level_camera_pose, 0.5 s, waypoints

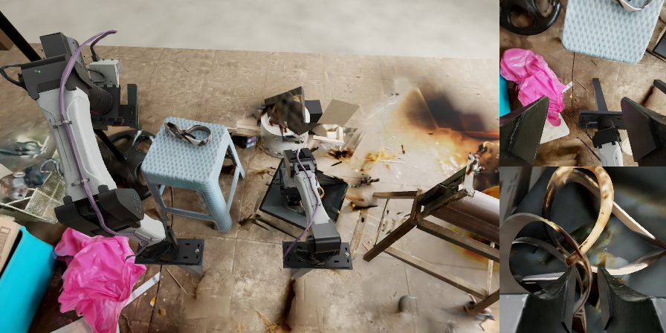R 258 1251 504, 68 71 20, 28 1 -96, 25. L -340 541 418, 0 89 46, 100 0 -1, 87. Camera 844, -1 88 48, 100 1 0
R564813376568571520528501404025 L415635355500589546600500499087

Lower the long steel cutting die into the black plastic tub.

R560768365567570523532500405048 L415635354
